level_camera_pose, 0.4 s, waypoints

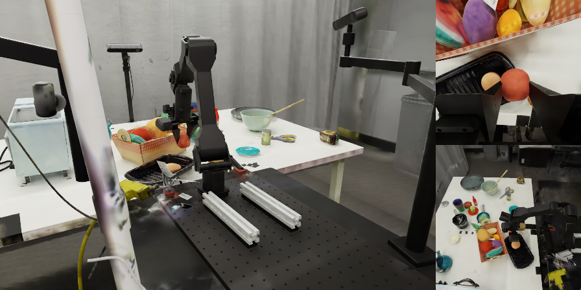R -133 378 1145, -8 99 13, 83 0 56, 34. Camera 477, 0 33 94, 100 1 0
R467594536492599513583500556034

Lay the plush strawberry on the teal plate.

R501596561489599512577501564024
